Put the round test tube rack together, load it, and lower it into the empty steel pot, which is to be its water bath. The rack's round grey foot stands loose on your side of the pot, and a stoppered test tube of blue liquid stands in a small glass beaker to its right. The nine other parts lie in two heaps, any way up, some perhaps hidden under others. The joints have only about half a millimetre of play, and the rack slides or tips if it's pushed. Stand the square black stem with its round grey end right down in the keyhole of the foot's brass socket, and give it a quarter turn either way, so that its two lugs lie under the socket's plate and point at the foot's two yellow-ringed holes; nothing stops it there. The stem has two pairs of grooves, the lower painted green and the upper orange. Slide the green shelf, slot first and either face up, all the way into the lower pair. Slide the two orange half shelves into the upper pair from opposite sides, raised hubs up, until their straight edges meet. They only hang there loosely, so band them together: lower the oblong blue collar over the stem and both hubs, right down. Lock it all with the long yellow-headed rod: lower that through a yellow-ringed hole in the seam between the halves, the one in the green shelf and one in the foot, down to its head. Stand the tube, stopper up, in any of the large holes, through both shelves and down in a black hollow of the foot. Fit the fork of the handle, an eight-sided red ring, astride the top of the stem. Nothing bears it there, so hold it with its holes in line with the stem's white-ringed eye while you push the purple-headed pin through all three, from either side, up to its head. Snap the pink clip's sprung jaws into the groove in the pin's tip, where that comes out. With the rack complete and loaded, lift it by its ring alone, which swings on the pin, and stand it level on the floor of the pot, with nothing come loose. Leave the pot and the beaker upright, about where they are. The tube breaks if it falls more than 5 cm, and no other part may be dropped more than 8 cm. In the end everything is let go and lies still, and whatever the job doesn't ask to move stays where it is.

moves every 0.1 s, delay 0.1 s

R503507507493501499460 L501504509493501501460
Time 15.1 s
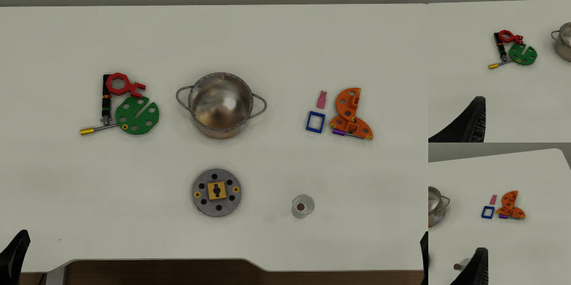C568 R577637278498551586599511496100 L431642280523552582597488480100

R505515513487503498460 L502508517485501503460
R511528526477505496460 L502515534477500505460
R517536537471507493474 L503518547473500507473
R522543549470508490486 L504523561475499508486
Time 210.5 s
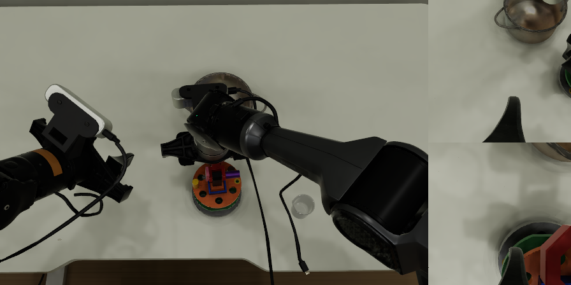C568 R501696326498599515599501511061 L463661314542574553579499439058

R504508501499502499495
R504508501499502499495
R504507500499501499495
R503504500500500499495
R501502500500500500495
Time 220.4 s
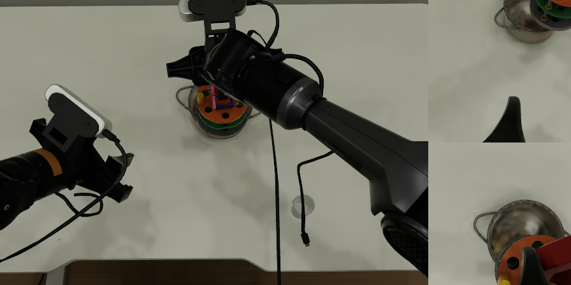C568 R505660353494585553599499512046 L463661314542574553579499439058

R498503524499500500490
R498503520
R498501511
R498500504
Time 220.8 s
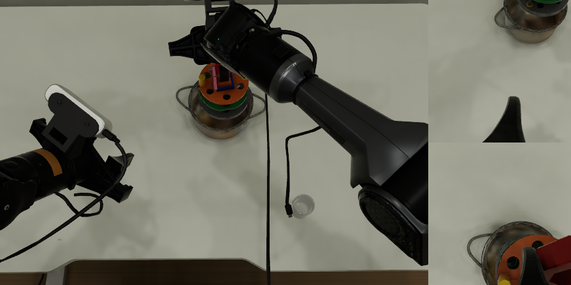C568 R506662362495585553599498512046 L463661314542574553579499439058

R497499499
R496499498
R496499498
R496499499
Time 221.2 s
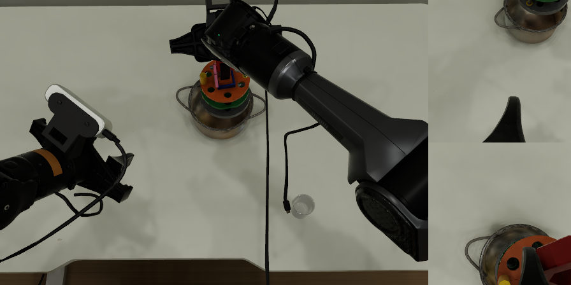C568 R506662362495585552599498512046 L463661314542574553579499439058

R497499499
R497499499
hold
hold
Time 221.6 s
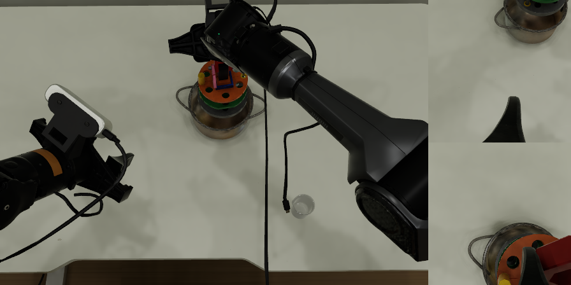C568 R505662362495585552599499512046 L463661314542574553579499439058

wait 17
R499503500
R498506501
R497513501
R497519501500500500490
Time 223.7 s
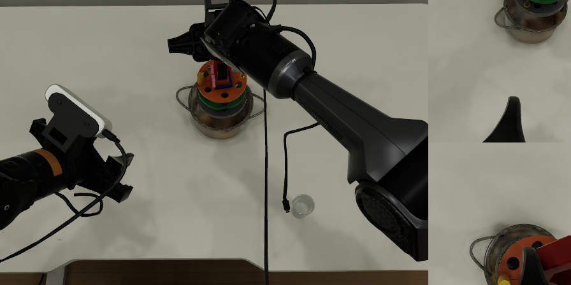C568 R505662363494585552599500512046 L463661314542574553579499439058

R498527501
R499533500
R500535500
R501535500
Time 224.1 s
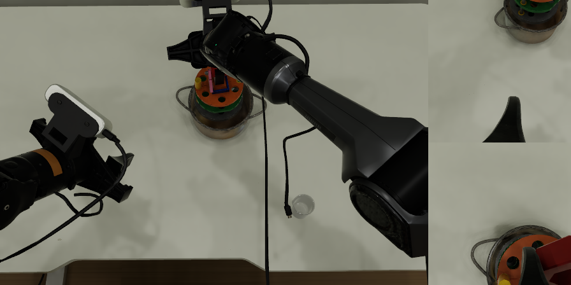C568 R504669363493585552599501512046 L463661314542574553579499439058

R501531499
R501527500
R502521500
R502517499
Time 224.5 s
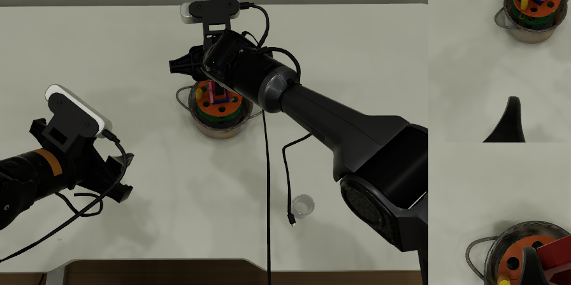C568 R504678363493585552599500512046 L463661314542574553579499439058

R504515498
R505515498
R506514497
R506513497
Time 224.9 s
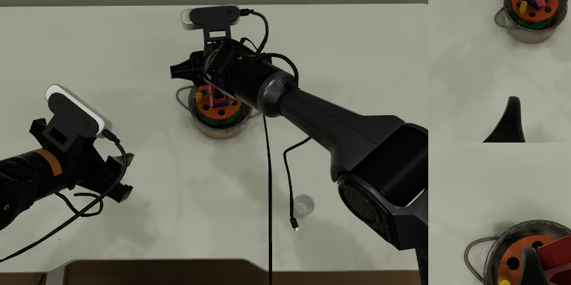C568 R504682363493585553599501513046 L463661314542574553579499439058

R505510497
R505508497
R506508496
R506509496
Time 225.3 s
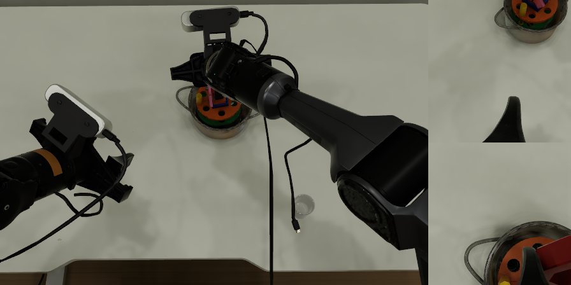C568 R504682363492584554599501513046 L463661314542574553579499439058

R506509496
R506508496
R505508497
R504507497
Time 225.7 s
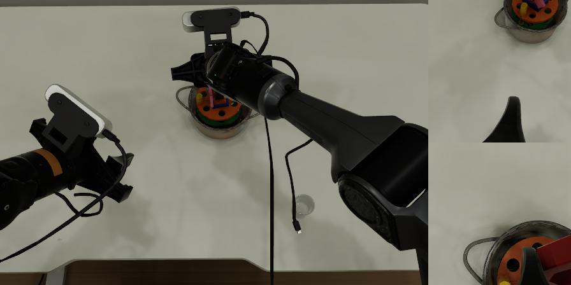C568 R504682363492584554599501513046 L463661314542574553579499439058

R504507498
R504506498
R503506498
R503506498
R503505499
R502505499
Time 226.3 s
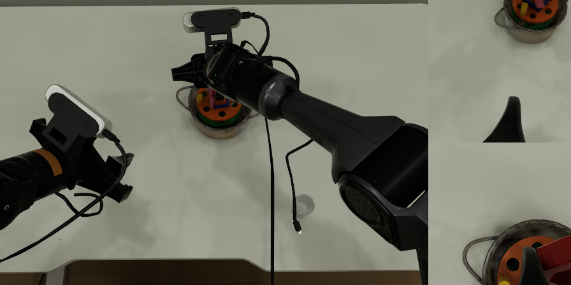C568 R504682363492584554599501513046 L463661314542574553579499439058

R502504499
R502504499
R502504499
R502503499
R502503499
R502503499
R502503499
R501503499
R501502499
R501502499
R501502500
R500502500500500500508
hold
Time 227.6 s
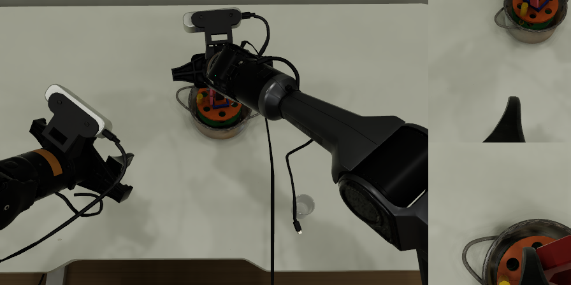C568 R504682363492584554599501513046 L463661314542574553579499439058

hold
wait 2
R500502502496500499500
R498503505493499499500
R496505509491499499500
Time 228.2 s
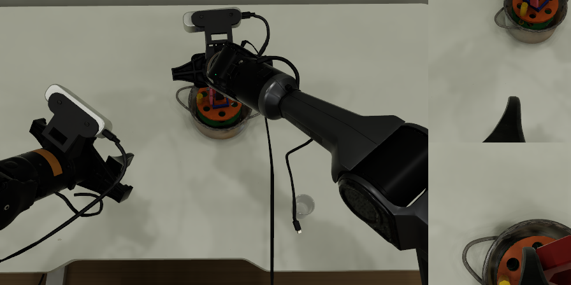C568 R504683363492585553599501512046 L463661314542574553579499439058

R495508511491499498500
R495512512493500499500
R496516514495499499500
R496520514
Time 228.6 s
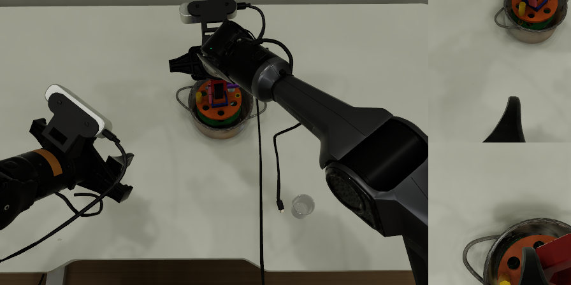C568 R504684365494590544599500512046 L463661314542574553579499439058

R496523512
R497522509
R497522507
R496519505
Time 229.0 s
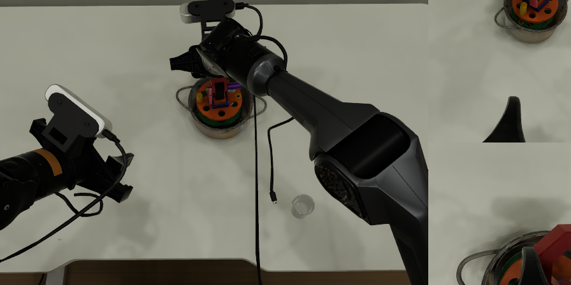C568 R504690369495590542599500512046 L463661314542574553579499439058

R496516505
R496510504501500501516
R497507504501500501516
R496502504501500502510
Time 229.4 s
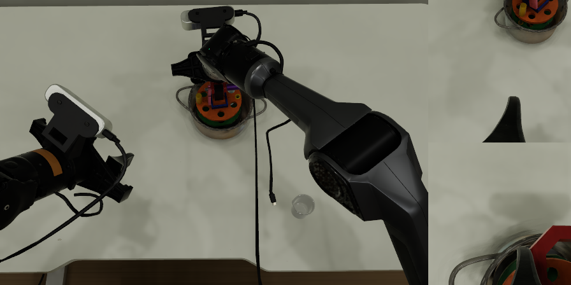C568 R504696369496591541599499512056 L463661314542574553579499439058

R494495504502499503500
R493493504502499503500
R492493503502499503500
R492490501502499503500
R493488499502499502500
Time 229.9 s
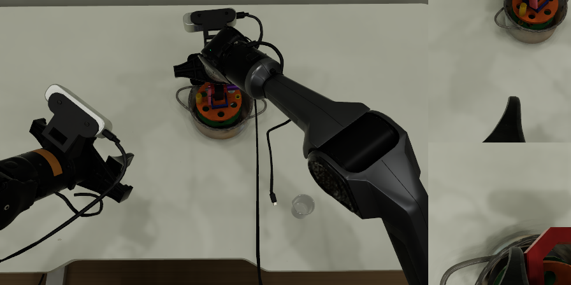C568 R505697369497591540599499512061 L463661314542574553579499439058

R495482496
R497476493
R498472489
R498471486
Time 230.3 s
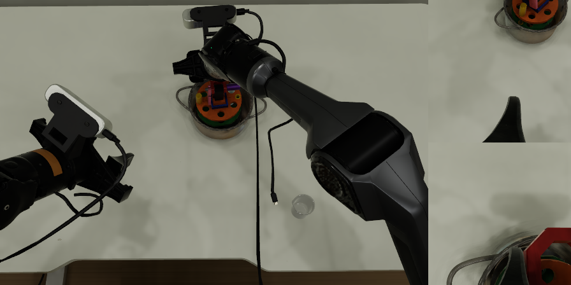C568 R504693369495591542599500512061 L463661314542574553579499439058

R499475486
R500477487
R500484491
R500491493
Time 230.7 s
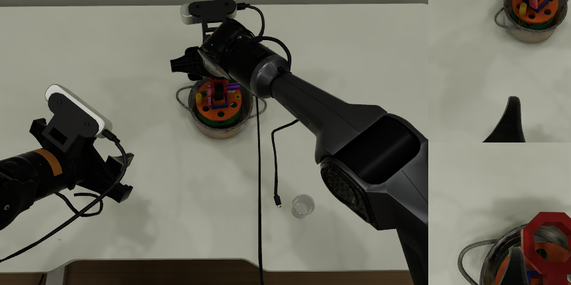C568 R504686366495590543599500513061 L463661314542574553579499439058

R500495495
R499496495
R499495496
R499495496
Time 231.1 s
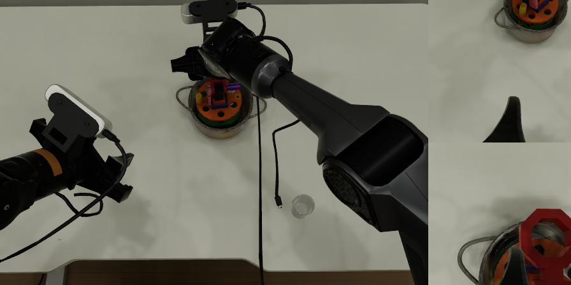C568 R504686366495590542599500513061 L463661314542574553579499439058

R499496497
R499497498
hold
hold
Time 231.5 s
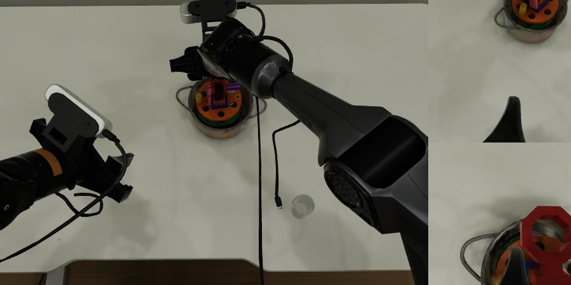C568 R504684365495590542599500513061 L463661314542574553579499439058

hold
hold
hold
hold
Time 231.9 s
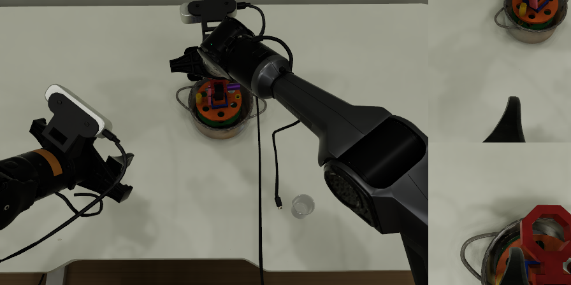C568 R504684365495591542599500512061 L463661314542574553579499439058

hold
hold
hold
hold
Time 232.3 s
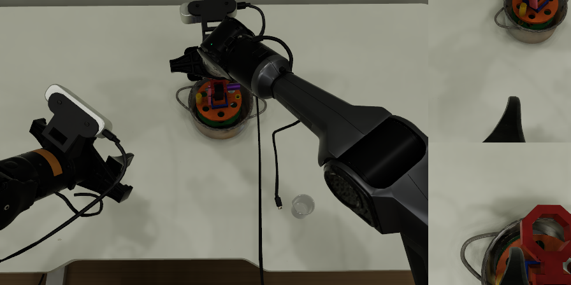C568 R504684365495591542599500512061 L463661314542574553579499439058

hold
hold
hold
hold
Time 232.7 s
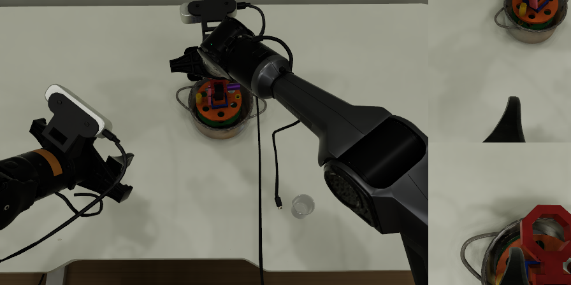C568 R504684365495591542599500512061 L463661314542574553579499439058

done
